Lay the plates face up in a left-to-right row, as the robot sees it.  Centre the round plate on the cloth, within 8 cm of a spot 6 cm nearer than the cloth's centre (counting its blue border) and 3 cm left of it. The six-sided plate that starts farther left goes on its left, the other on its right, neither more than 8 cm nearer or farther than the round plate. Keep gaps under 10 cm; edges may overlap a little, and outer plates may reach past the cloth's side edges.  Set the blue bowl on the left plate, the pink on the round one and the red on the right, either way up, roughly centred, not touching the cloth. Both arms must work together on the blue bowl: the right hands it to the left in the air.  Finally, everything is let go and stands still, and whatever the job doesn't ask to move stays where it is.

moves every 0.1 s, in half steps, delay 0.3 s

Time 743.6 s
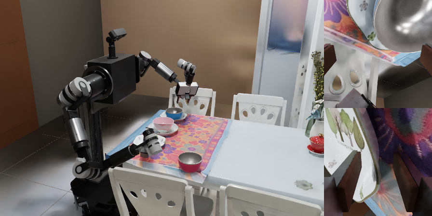C520 R475702633492568573482571432028e413698570 L536675758482590541404493474073e551652798

R506446448
R505442468500502500506
R502442495500502500506
R502468499
R502494499
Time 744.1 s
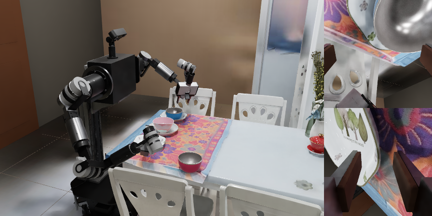C520 R475694627492568573482571432032e416695568 L536675758482590541404493474073e551652798

hold
hold
R506500498498502501500e503500501
R522502490495512504500e510498505
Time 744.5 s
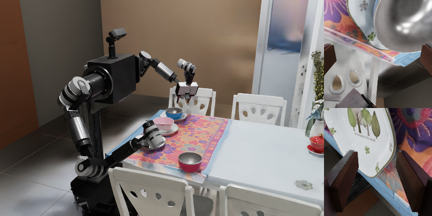C520 R475689627492568573482571432033e419693567 L536675758482590541404493474073e551652798

R544502479490526508500e519498510
R559502469488538513500e526494514
R570500459487548516500e533492515
R577496450486556520500e539490519
R580494444489562521500e545488524
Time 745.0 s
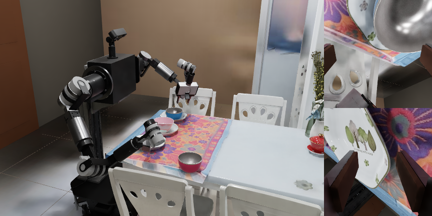C520 R484690622501573568464564432033e423692569 L536675758482590541404493474073e551652798

R579492438491566522500e543488524
R572490436495568526500e545484524
R564490437497568525500e543484524
R554490439500566523500e539484524
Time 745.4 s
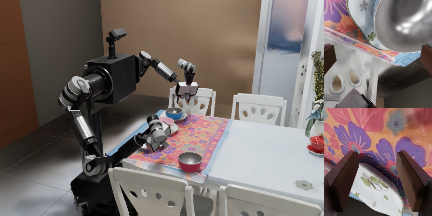C520 R502690609518581556425548454033e431690574 L536675758482590541404493474073e551652798

R542492446502562523500e536484523
R532494454503552520500e531486520
R525494463504542516500e525486516
R516496475504532511500e519490512
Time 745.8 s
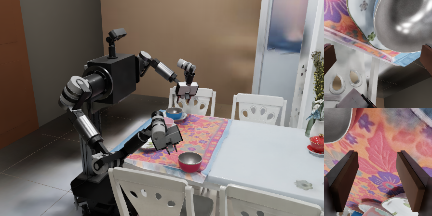C520 R514688595528586543405531500033e440687579 L536675758482590541404493474073e551652798

R508498486503518507500e511494507
R503498497501506504500e505496502
hold
hold
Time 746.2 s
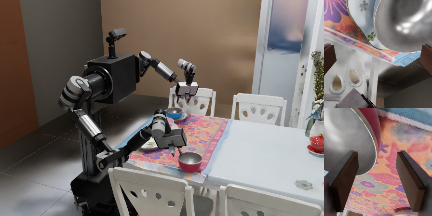C520 R517688589529588538405521524033e444685581 L536675758482590541404493474073e551652798

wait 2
R503512503500500500495
R505522507500500500495
R504526509
R505526509
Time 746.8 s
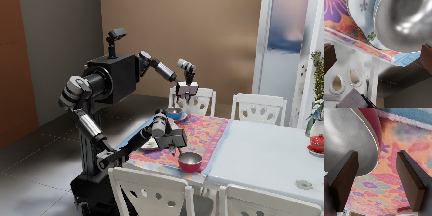C520 R518688589529588538405521525031e444685582 L536675758482590541404493474073e551652798

R505526509
R504526509
R504524509
R502512506500500500471
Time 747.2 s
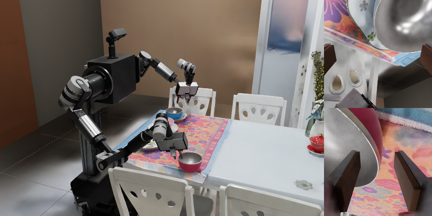C520 R519694591529588538405521525030e443687584 L536675758482590541404493474073e551652798

R499502503500500500471
R500500500500500500494
hold
hold
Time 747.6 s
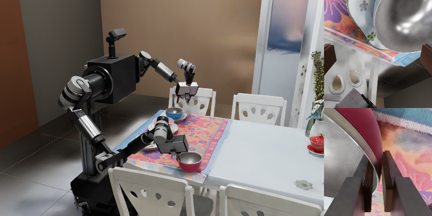C520 R520697592529588538405521525004e441689585 L536675758482590541404493474073e551652798

hold
R500478500
R500456500
R502448499
R502448499
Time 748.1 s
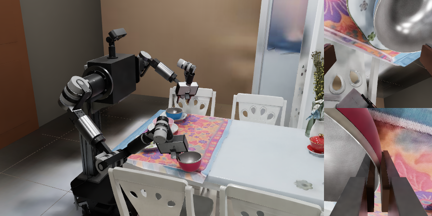C520 R519695592529588538405520525004e443688585 L536675758482590541404493474073e551652798

R502470499
R502494499
hold
hold
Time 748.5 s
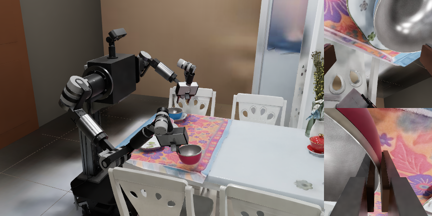C520 R520686592529588538405520525004e447683584 L536675758482590541404493474073e551652798

R498496511499496498497e500500500
R490490540499488498497e501502504
R477484575501476497497e502502506
R461482602501466497497e503504507
R441484621500458500497e504504509
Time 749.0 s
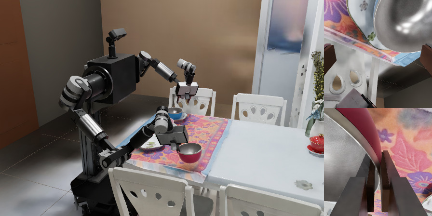C520 R518685596528588539404521521004e447683584 L536675758482590541404493474073e551652798

R418488627499450503497e504504509
R398496622498448505497e504504509
R384504608495446508497e504504509
R379510586493446511497e504504509
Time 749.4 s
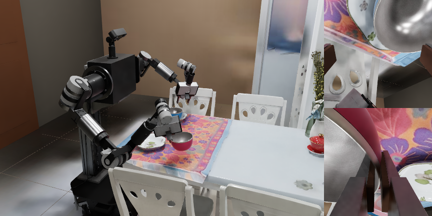C520 R505681622514587547403521489004e448684586 L536675758482590541404493474073e551652798

R387512562493450511497e503504507
R400512540493458511497e502502506
R423510523493470509497e501502504
R456506512496482506497e501500504
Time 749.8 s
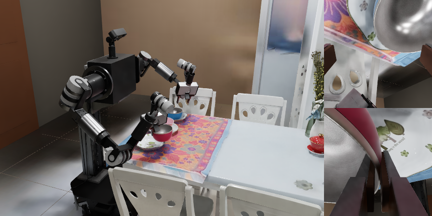C520 R478682642487589544415513449004e448685587 L536675758482590541404493474073e551652798

R486502503499494503497e501500502
hold
hold
hold
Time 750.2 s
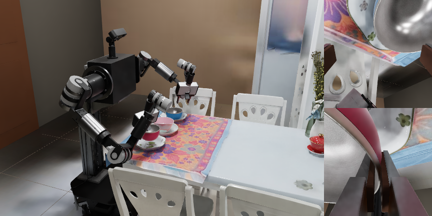C520 R467684645477589538423507437004e448686588 L536675758482590541404493474073e551652798

hold
R500512500
R500524500
R498528501
R498528501
R500526500
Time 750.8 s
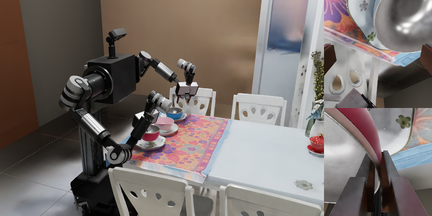C520 R468686645477590538423507437004e447687588 L536675758482590541404493474073e551652798

R500526500
R498524501
R497516499
R499510498
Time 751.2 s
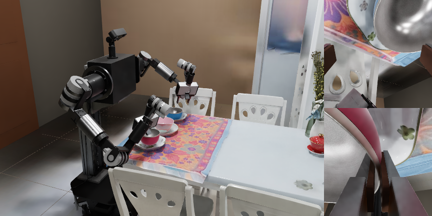C520 R468692646477590538423507437004e443689586 L536675758482590541404493474073e551652798

R500506500500500500531
R500502500500500500531
R500500500500500500512
hold
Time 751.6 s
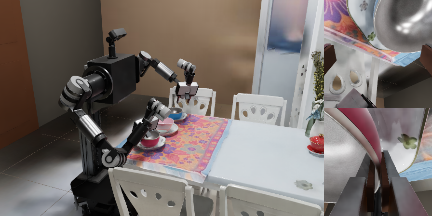C520 R468694646477590538423507437021e441691586 L536675758482590541404493474073e551652798

hold
hold
R508466486
R515432473
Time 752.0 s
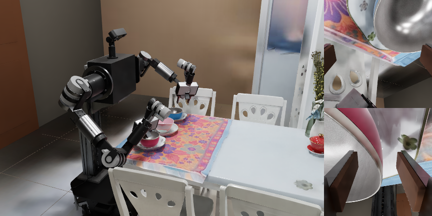C520 R468695646477590538423507437034e443689586 L536675758482590541404493474073e551652798

R513412484501500497540
R504400499501500497540
R503442503500498500518
R503488503
hold
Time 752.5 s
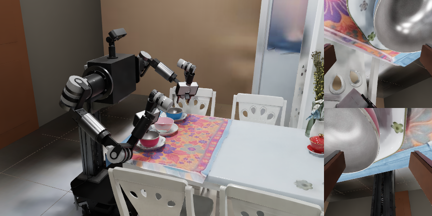C520 R469676642477590538423507437073e450683587 L536675758482590541404493474073e551652798

Re498498490
Re498498490
hold
hold
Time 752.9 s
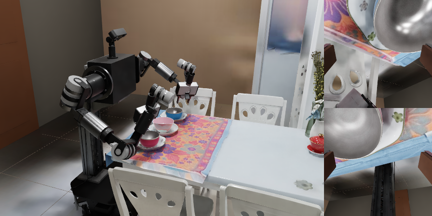C520 R470675643476589538423507436073e454679588 L536675758482590541404493474073e551652798

hold
hold
hold
hold
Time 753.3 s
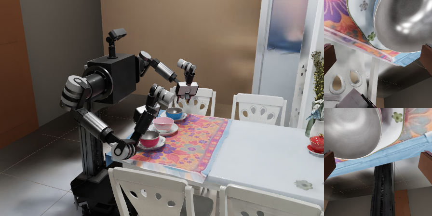C520 R470675642476589538423507436073e454679588 L536675758482590541404493474073e551652798

hold
hold
hold
hold
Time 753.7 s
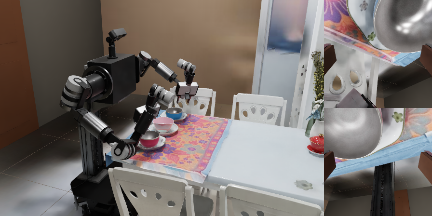C520 R470675642476589538423507436073e454679587 L536675758482590541404493474073e551652798

hold
hold
hold
hold
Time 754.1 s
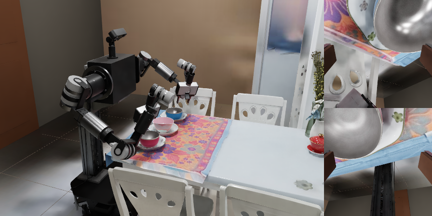C520 R470675642476589538423507436073e454679587 L536675758482590541404493474073e551652798

done
